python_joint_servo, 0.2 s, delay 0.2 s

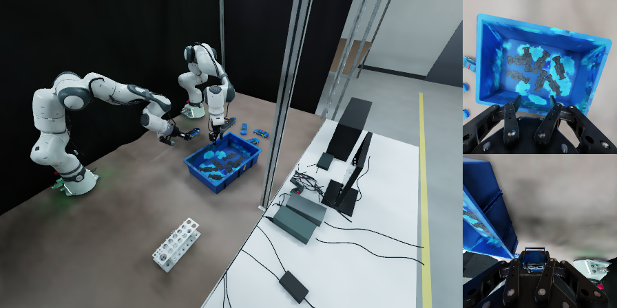R joints 50 25 18 -114 105 177 48, 317 93 162, 14 69 -71, -99 6 -14, 49. L joints -21 29 -19 -91 10 118 -44, 560 131 211, -1 -1 -100, 3 -100 1, 69. Camera 1220 -664 1020, -43 61 -67, 82 58 0
right.servo_j([0.871, 0.432, 0.322, -1.989, 1.832, 3.088, 0.833])
right.gripper.move(0.049)
left.servo_j([-0.360, 0.511, -0.326, -1.585, 0.177, 2.067, -0.764])
left.gripper.move(0.069)

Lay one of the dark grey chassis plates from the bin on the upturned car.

right.servo_j([1.009, 0.690, 0.142, -1.795, 2.261, 3.022, 0.626])
right.gripper.move(0.009)
left.servo_j([-0.381, 0.532, -0.308, -1.567, 0.187, 2.065, -0.750])
left.gripper.move(0.070)
